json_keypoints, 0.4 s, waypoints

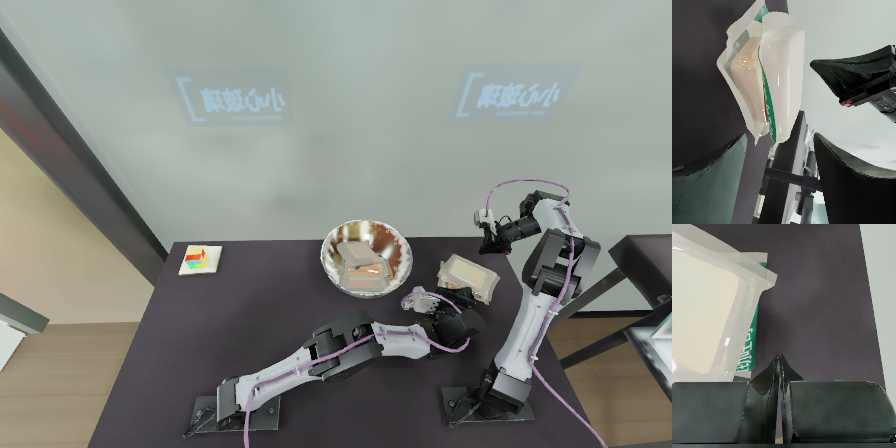R 415 -425 88, 17 62 -77, 97 -26 0, 0. L 262 -315 76, 89 -37 -28, 23 -17 96, 61. Camera -127 66 863, 66 -2 -75, -3 -100 0
{"right": {"points": [395.1, -499.2, 179.5, 405.6, -422.3, 87.5, 425.0, -427.4, 87.6]}, "left": {"points": [155.9, -270.2, 108.8, 271.5, -321.7, 114.8, 253.0, -307.9, 36.7]}}

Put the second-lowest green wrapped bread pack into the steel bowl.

{"right": {"points": [394.2, -497.8, 179.6, 403.7, -421.0, 87.3, 423.1, -426.1, 87.2]}, "left": {"points": [176.7, -276.8, 90.5, 291.4, -330.6, 96.7, 273.0, -315.7, 17.5]}}
